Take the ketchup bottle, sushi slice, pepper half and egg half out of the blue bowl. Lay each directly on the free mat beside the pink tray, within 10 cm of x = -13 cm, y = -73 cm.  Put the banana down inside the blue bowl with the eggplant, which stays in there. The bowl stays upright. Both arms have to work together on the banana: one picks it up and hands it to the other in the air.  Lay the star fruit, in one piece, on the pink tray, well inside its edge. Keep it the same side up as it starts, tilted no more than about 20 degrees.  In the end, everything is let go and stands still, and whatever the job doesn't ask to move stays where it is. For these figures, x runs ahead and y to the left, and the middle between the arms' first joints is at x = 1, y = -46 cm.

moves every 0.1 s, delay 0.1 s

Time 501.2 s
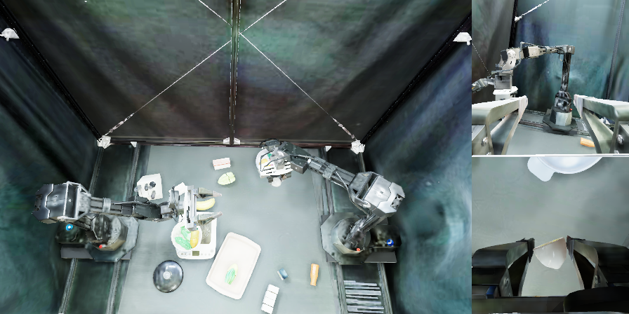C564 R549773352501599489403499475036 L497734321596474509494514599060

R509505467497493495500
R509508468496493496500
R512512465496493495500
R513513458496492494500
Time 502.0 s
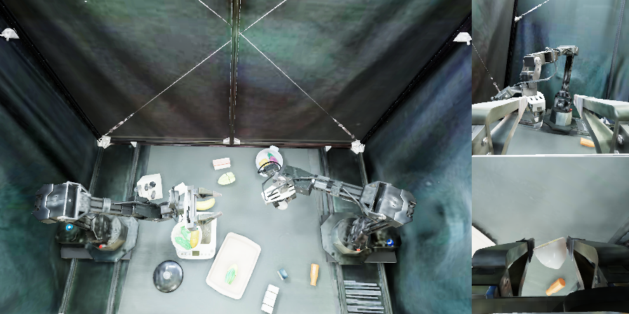C564 R554776328511598485410504457036 L497734321596474509494514599060

R510512468497494495500
R510512469497494495500
R512514466496493494500
R513515459496492494500
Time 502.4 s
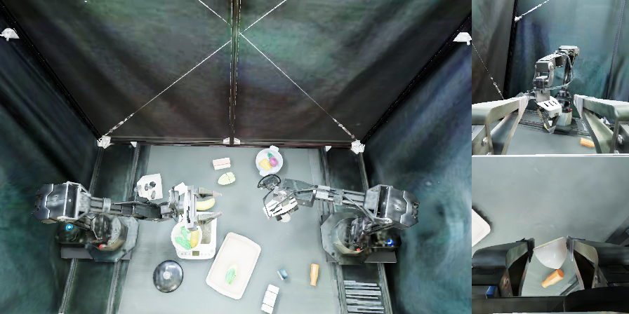C564 R556778316516597483414505449036 L497734321596474509494514599060

R511513468497494495500
R511513468497494495500
R512514466496494494500
R514515459496492493500
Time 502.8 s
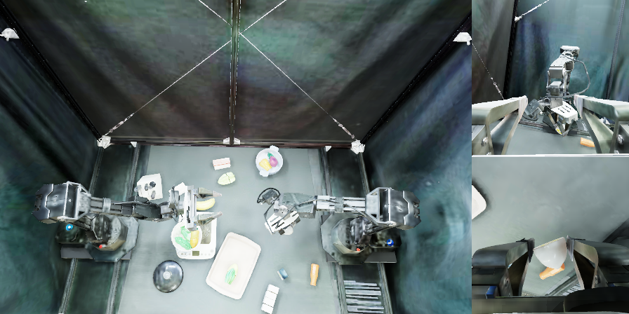C564 R558780305520596482419506442036 L497734321596474509494514599060

R512513470497494494500
R512514470497494494500
R513516467497494493500
R515517459497492492500
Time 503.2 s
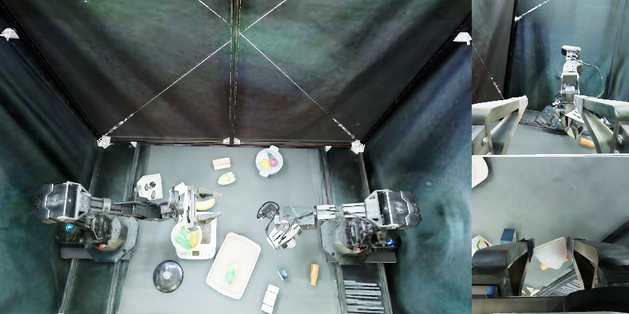C564 R560782295523595481423506436036 L497734321596474509494514599060

R513515469498494493500
R514516471498494493500
R514517469498494492500
R516518462498492491500
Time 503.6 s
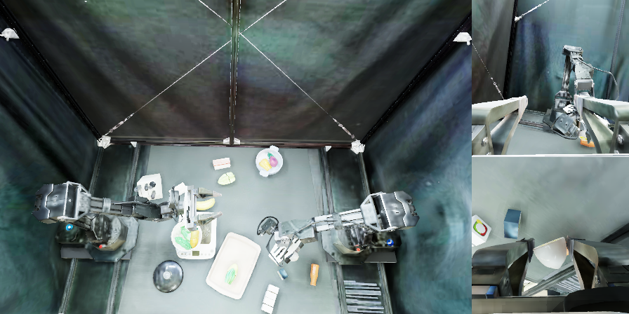C564 R563785282529594480430507429036 L497734321596474509494514599060

R514516471498494492500
R513516471498494493500
R511517469498494493500
R512519462498492493500
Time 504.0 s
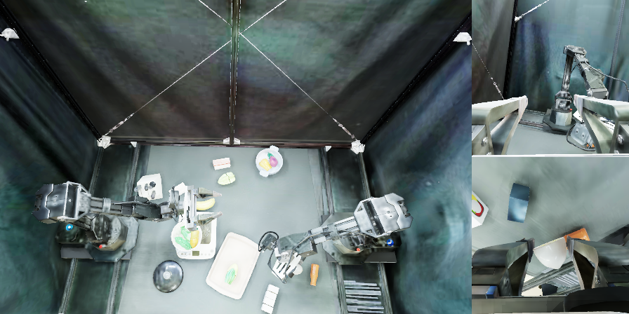C564 R566789272535592481435508424036 L497734321596474509494514599060

R510516472499494494500
R508525481499495494500
R507535488499494493500
R506532492499495494500
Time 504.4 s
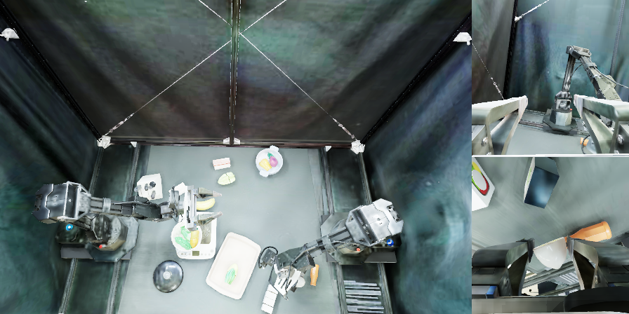C564 R568795263540590482442509419036 L497734321596474509494514599060

R509527497500497495500
R510525501501499496500
R510520502501500496500
R511516503501499495500
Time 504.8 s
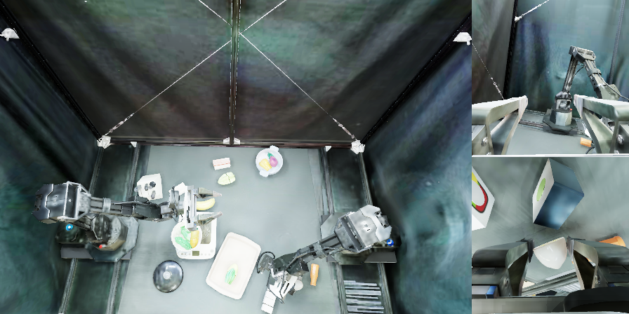C564 R568803261542589482445509417036 L497734321596474509494514599060

R511511503501499495515
R510508503501499496515
R510507503501500496511
R510507503501500496500
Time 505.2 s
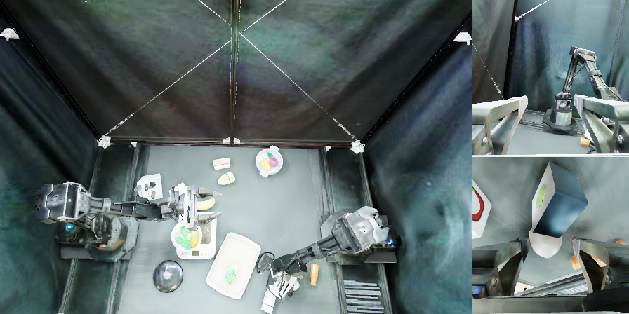C564 R568804261543589482445510417050 L497734321596474509494514599060

R510507503501500496500
R510507503501500496500
R511507503501499496500
R505496503500499497500
R499485502499500499500
R496470502499500500509
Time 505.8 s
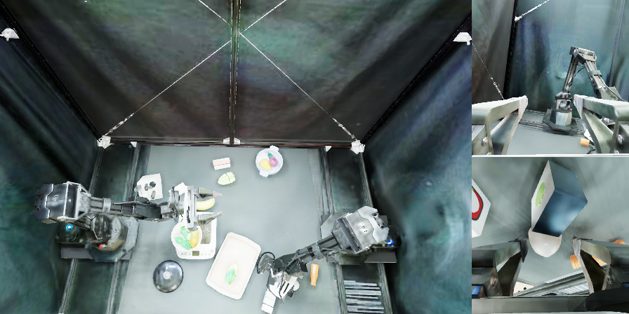C564 R569802261543588482446509417050 L497734321596474509494514599060

R494462503500500500509
R497453504500501499506
R500447505
R501464504
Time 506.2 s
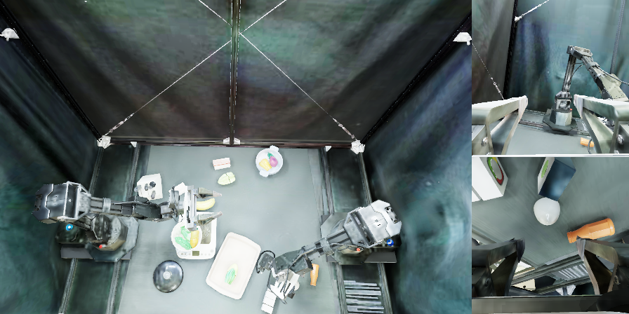C564 R567788261542589481446508416059 L497734321596474509494514599060

R502486503
R501500503
R500502503
R500502502
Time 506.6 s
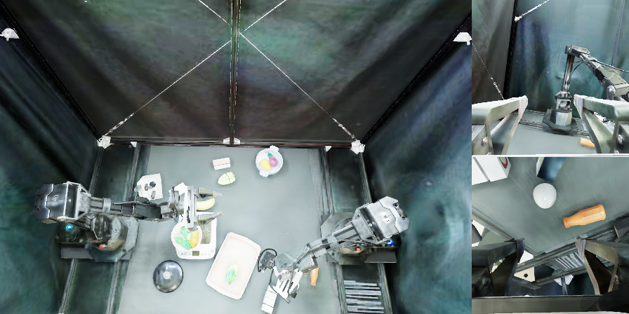C564 R567781261541589481446508416059 L497734321596474509494514599060

R501503502
R500503503
R500503503
R501503502
R501503502
R501503502
R501503502
R501503502
R500503513501498500500
R499503524501495502500
R498502536501491505500
R499501541500490507500
R499500543500490507500
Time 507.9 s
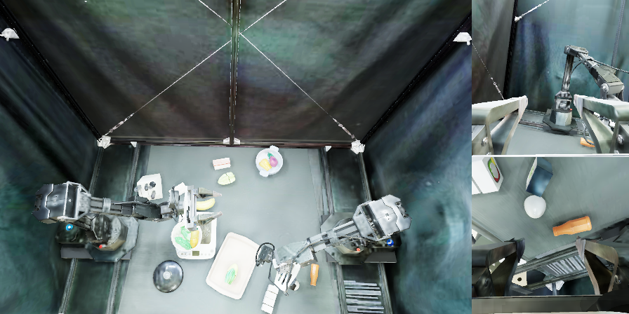C564 R565781271538591485453505412059 L497734321596474509494514599060

R499501544500490507500
R498501544501489507500
R499502544501489508500
R501502532501492505500
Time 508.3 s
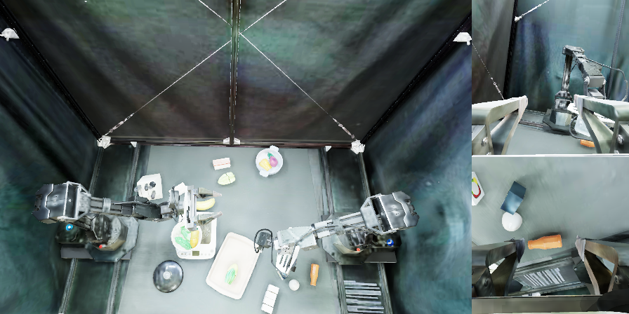C564 R564780286530595489464501407059 L497734321596474509494514599060

R500502532500492505500
R500502536500490506500
R499502542500490507500
R500502532501493505500
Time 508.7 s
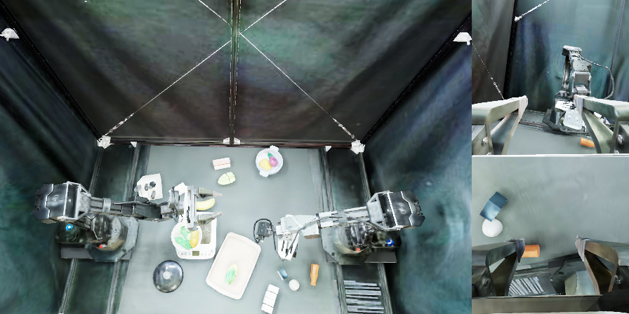C564 R562780296524597491473498404059 L497734321596474509494514599060

R500502532501492505500
R500503535500490506500
R498502542500490507500
R499502532500494505500
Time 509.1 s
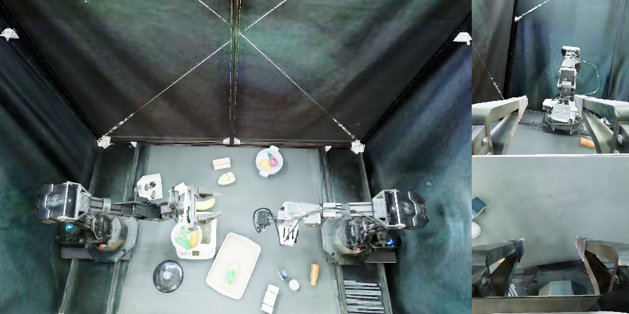C564 R561780308517598494485496401059 L497734321596474509494514599060

R500503531500493505500
R499503534500490506500
R499503541500489507500
R500502531500493505500
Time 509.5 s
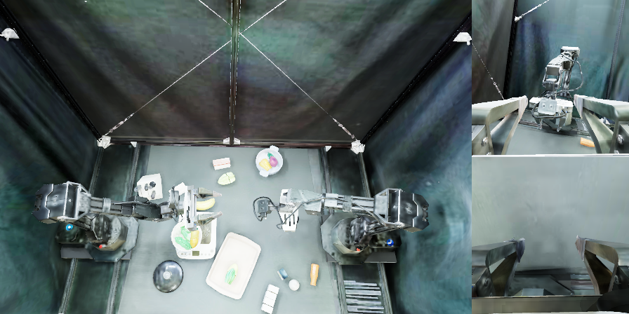C564 R560780323509599495497495400059 L497734321596474509494514599060

R498502530500493505500
R496501534500491506500
R494501541500490508500
R496502532500494506500
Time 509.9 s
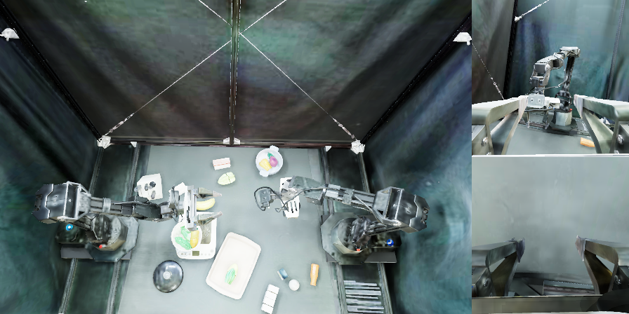C564 R559779332503600496507495400059 L497734321596474509494514599060

R495502531499493506500
R494501534499491506500
R494501541499490507500
R495501532500494506500
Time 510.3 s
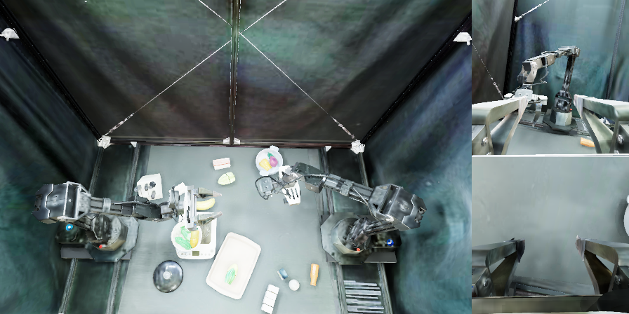C564 R558779344496600495518496402059 L497734321596474509494514599060

R495502531500493506500
R493502534499491507500
R494501541499490508500
R496501532499494507500
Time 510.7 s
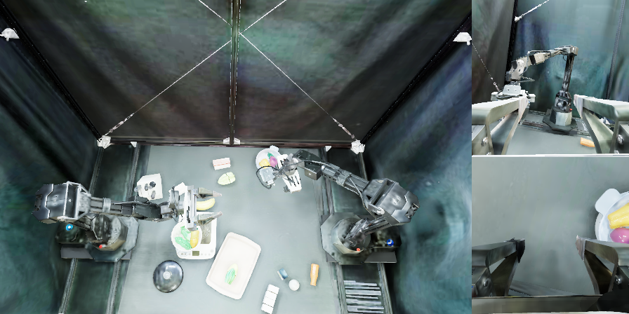C564 R557779358487599494531498405059 L497734321596474509494514599060

R494501531499494507500
R493501534499491507500
R493500541499490508500
R497501532499494506500
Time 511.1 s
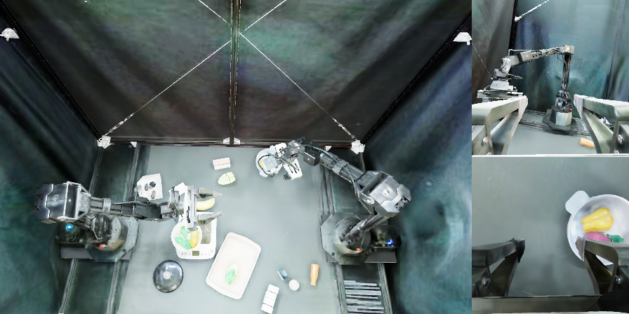C564 R555779370480598492541501409059 L497734321596474509494514599060

R495502531499493507500
R493503534499491508500
R493503537499491508500
R496502531499494506500
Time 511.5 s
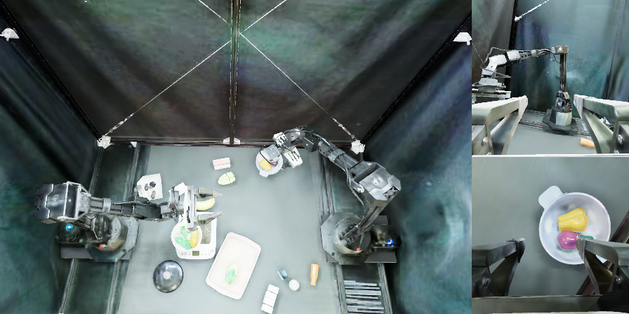C564 R553779382473596489550504413059 L497734321596474509494514599060

R493509518500495505500
R490514508500495505500
R490516503500496504500
R491514502500497503500
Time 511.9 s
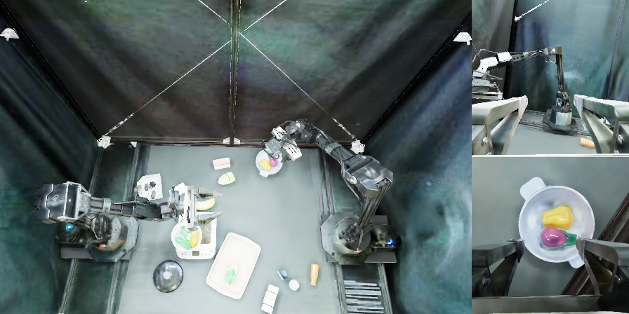C564 R552783387469594487554506416059 L497734321596474509494514599060

R492513501499497503500
R493512500499497502500
R494510500499498502500
R494508501500498502500
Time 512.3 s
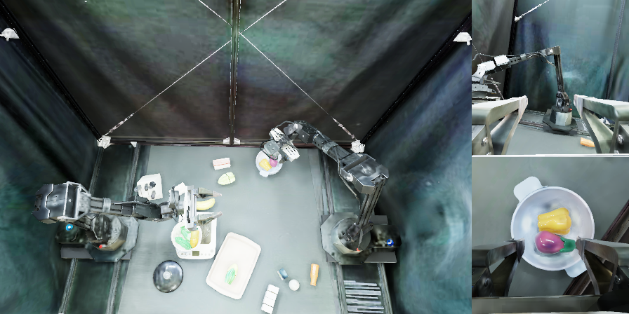C564 R550787387468594486556507417059 L497734321596474509494514599060

R494508501500498502500
R494508501
R495504500
R496502500
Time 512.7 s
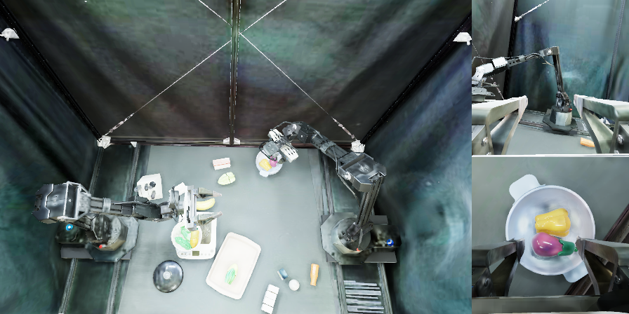C564 R550789388467593486557507418059 L497734321596474509494514599060

R496500500
R497500499
R497500499
R497500499
R497500499
R497500499
R497500499
R497501499
R497501499
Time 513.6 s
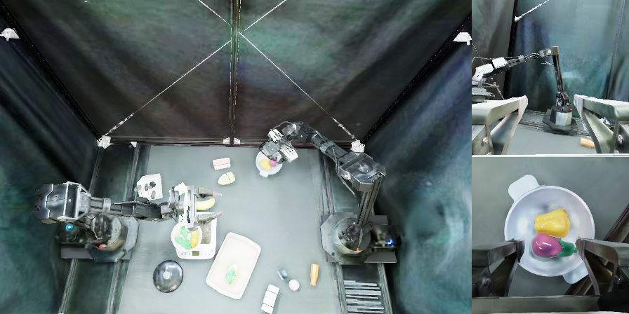C564 R549789388467593485557508418059 L497734321596474509494514599060

R498500500
R498500499
R498500499
R498500499
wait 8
R496509498500499501500
R492519496
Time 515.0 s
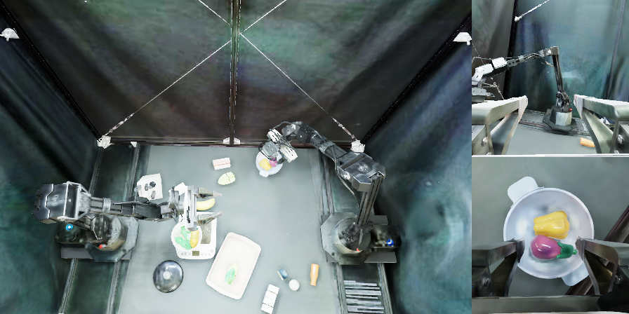C564 R548790388466593485557508419059 L497734321596474509494514599060

R490528495
R490533491
R493528492
R495522493
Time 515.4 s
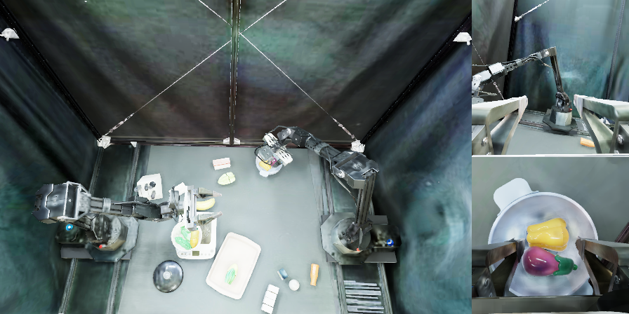C564 R544798387465593486558509419059 L497734321596474509494514599060

R499514494
R501511495
R501510495499500499494
R501510495499500499494
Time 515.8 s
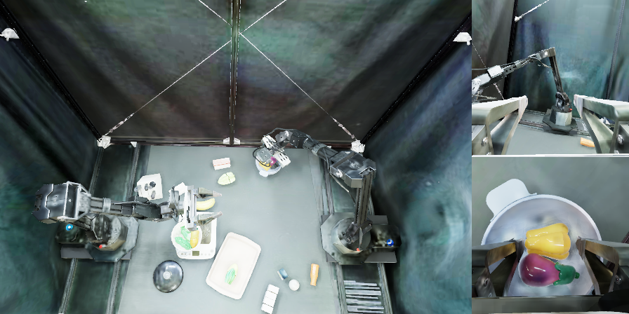C564 R543800387464592486558510419058 L497734321596474509494514599060

R502510495499500499488
R502510494498500498488
R502509494498500498488
R502509494499499498494
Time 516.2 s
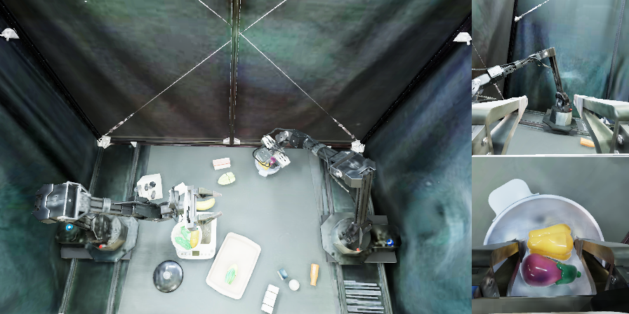C564 R543800387464592486557510419054 L497734321596474509494514599060

R502509494499499498494
R499499495500499499494
R497489497500500500504
R495478496
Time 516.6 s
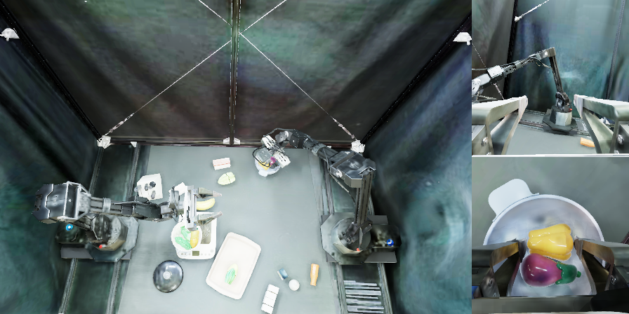C564 R543800387464592486558510419054 L497734321596474509494514599060

R493468494
R494454496501500500504
R498445499
R500459501502500500504
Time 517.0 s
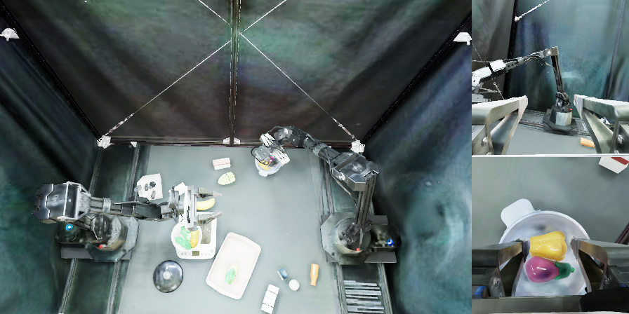C564 R540788385465592485558509419045 L497734321596474509494514599060

R500500500500500500504
R500500500
R501499499500500500504
R501496498
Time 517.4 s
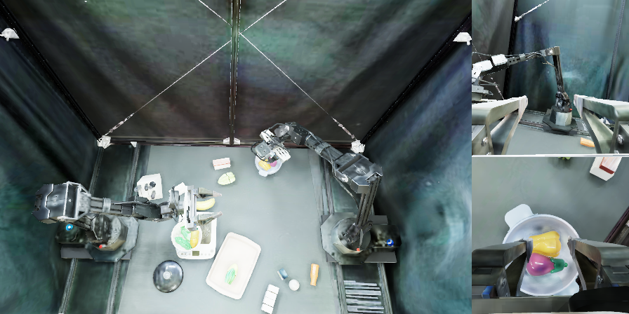C564 R540786385465592485558509419038 L497734321596474509494514599060

R501497499500500500504
R501497499500500500504
R501496500500501500504
R500496500501501500504
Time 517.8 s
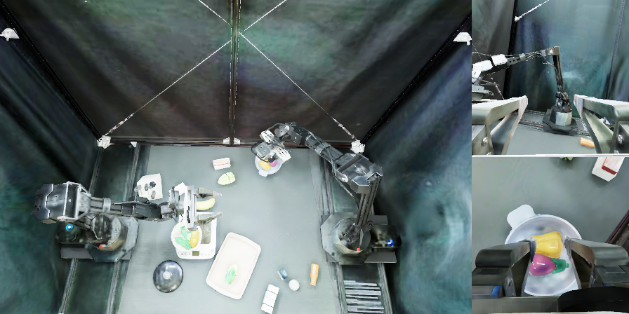C564 R540786385465592485559509419030 L497734321596474509494514599060

R500496500501500500504
R501497500501500500504
R501496500501501500504
R501496500500501500504
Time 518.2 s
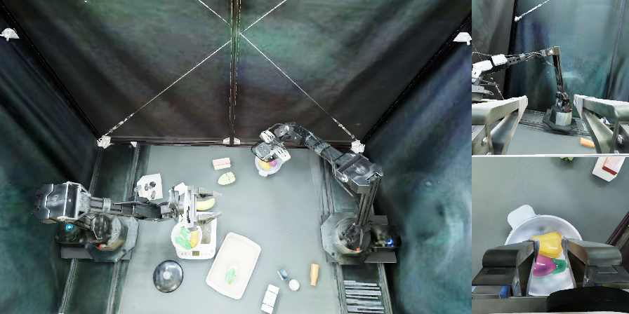C564 R540786385465593485559509420023 L497734321596474509494514599060

R501496500500501500504
R501496501501501500504
R500496501501501500504
R501496501501501500504
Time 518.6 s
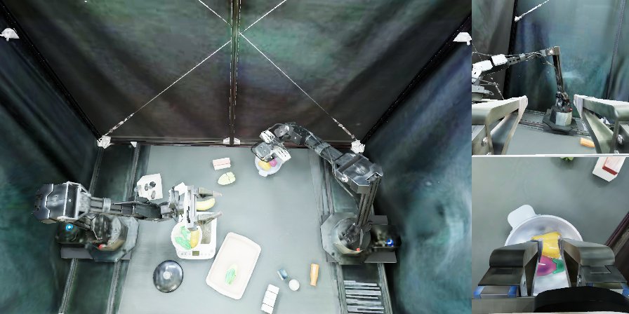C564 R540786385465593485559509420015 L497734321596474509494514599060

R500496501501501501504
R500496501501500500504
R501496500500501500504
R500496500501501500504
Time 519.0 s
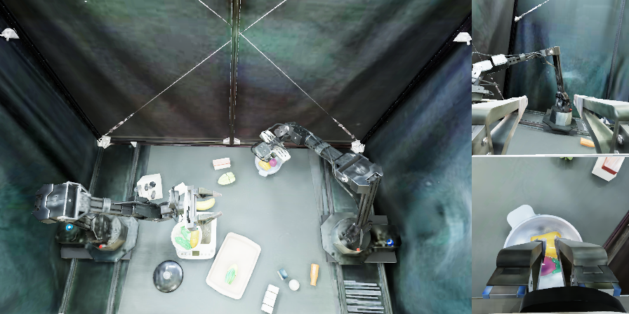C564 R540786385465593485559509419006 L497734321596474509494514599060

R500496501501500501504
R501496500500500500504
R501496500500501500504
R500496501501501500504
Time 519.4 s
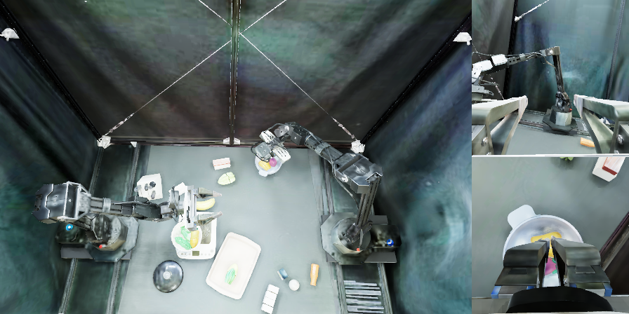C564 R540786385465593484559508420000 L497734321596474509494514599060

R500496501
R501496501
R505488498501501501540
R509481496500501500540
R518469490500501500540
R527463486500501500529
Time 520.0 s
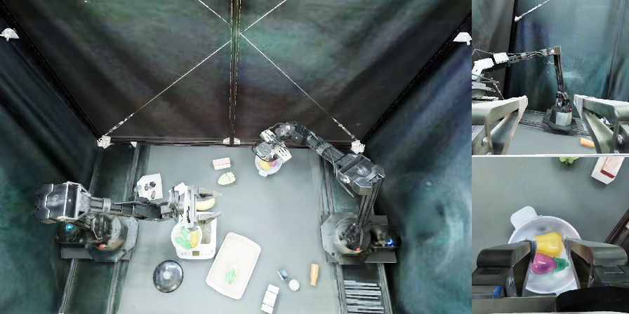C564 R541782384465592485559509420037 L497734321596474509494514599060

R535459484500502500517
R539459482500502500507
R539459480
R539459480
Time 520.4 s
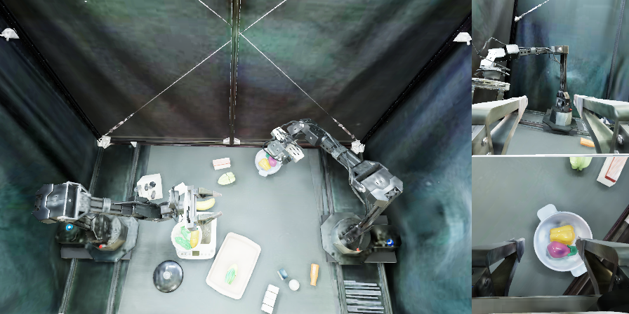C564 R552766377464592485559510420059 L497734321596474509494514599060

R539460479
R539461479
R527476486
R515491493
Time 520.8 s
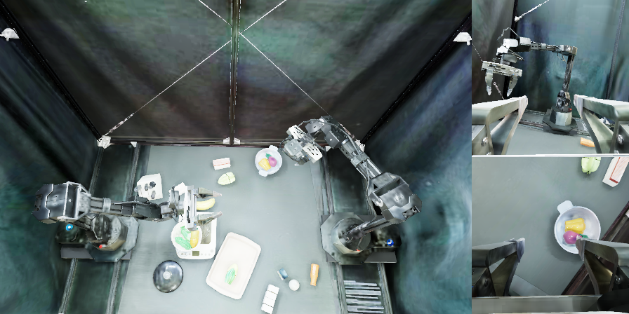C564 R563752371464592486559511420059 L497734321596474509494514599060

R507502498
R505503499
R505503499
R505503499
R505503499
R505503499
R505503499
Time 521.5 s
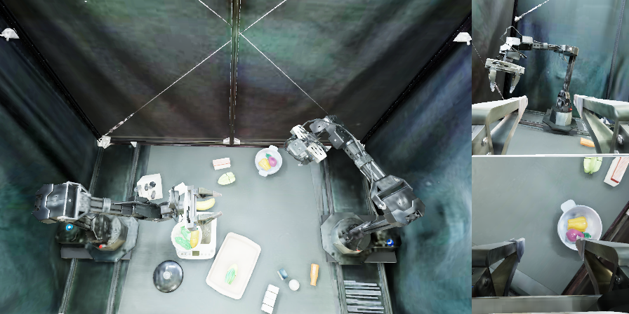C564 R564752370464592486559510420059 L497734321596474509494514599060

R503502500
R502501500
hold
hold
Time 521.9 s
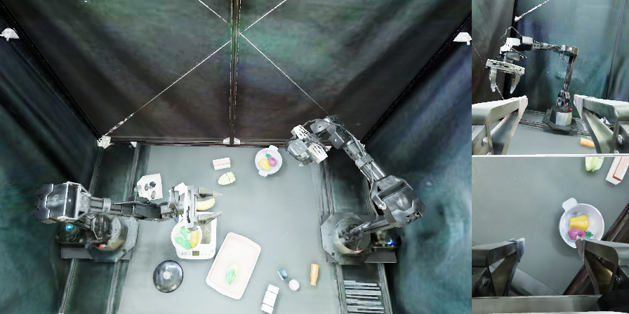C564 R565753371465592485558510419059 L497734321596474509494514599060

R497507504500501499500
R493513509500501498500
R487523516500501497500
R481529521501501496500
R481524519501501497500
R480524520501501497500
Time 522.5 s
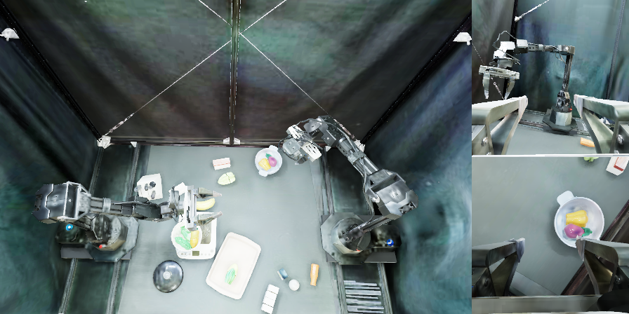C564 R561761376468594486557508418059 L497734321596474509494514599060

R479525522502501497500
R479526523502501497500
R478527521502501497500
R479528520502501496500
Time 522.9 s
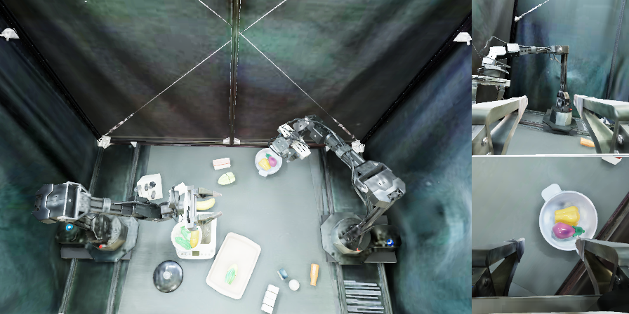C564 R556771383472595487556506417059 L497734321596474509494514599060

R479527518502501497500
R483518512
R488516507501500499500
R490515503
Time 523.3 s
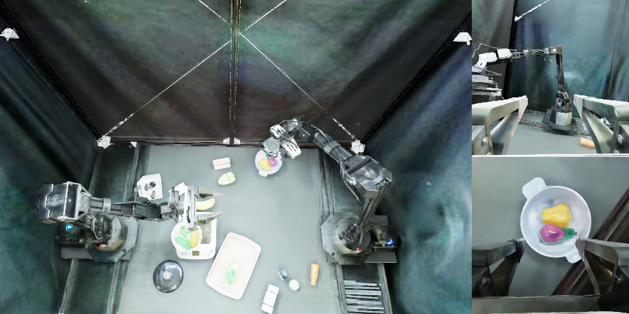C564 R552779388475596488556504417059 L497734321596474509494514599060

R490515501502500499500
R491513499
R493513498
R494511498
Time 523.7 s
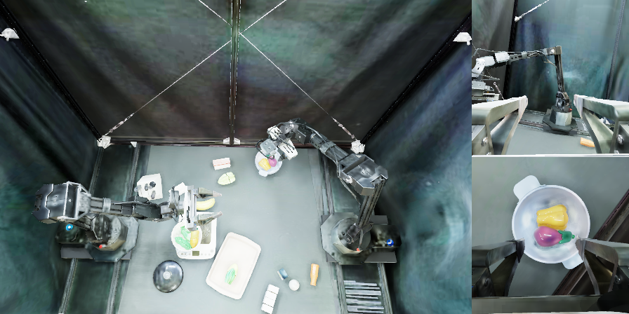C564 R550783389475596490555506417059 L497734321596475509494514599060

R495511497
R495510497500500499500
R494510497
R494508497
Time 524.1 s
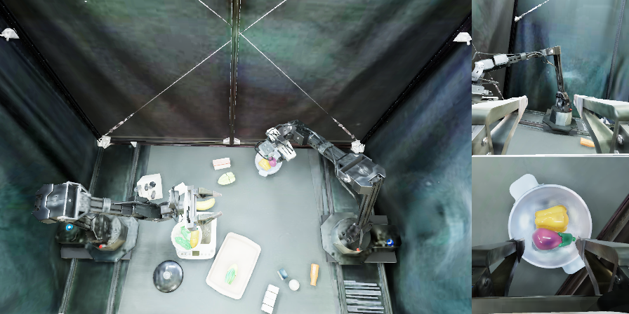C564 R549786389476597490555506417059 L497734321596475509494514599060

R496506497
R497504497
R497503497
R497502497
